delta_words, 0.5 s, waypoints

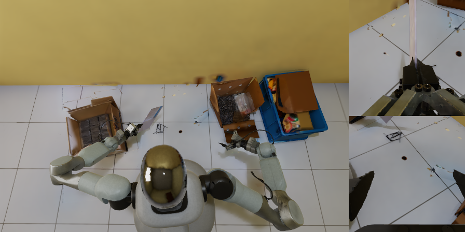R 308 1263 271, -71 58 40, 51 2 86, 92. L -263 1367 399, 60 50 62, 71 2 -70, 2. Camera 1621, -1 95 32, 100 1 0

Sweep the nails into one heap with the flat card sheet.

R right 0 tipaway 0 L left 47 up 8 near 39 tipaway 1 ccw 19 tipright 25 close 2
